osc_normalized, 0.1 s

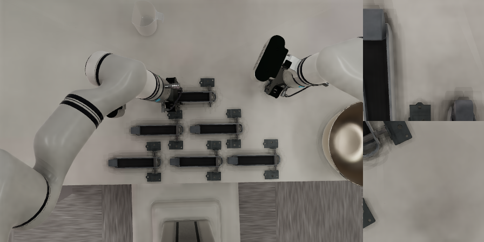R 416 -236 23, 6 3 -100, 90 -43 4, 18. L 382 25 21, 0 -31 -95, 100 0 0, 30. Camera 295 20 720, 3 0 -100, -2 -100 0

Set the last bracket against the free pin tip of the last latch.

[-0.002, 0.004, -0.001, 0.000, 0.000, 0.000, 0.77, 0.000, 0.000, 0.000, 0.000, 0.000, 0.000, 1.00]
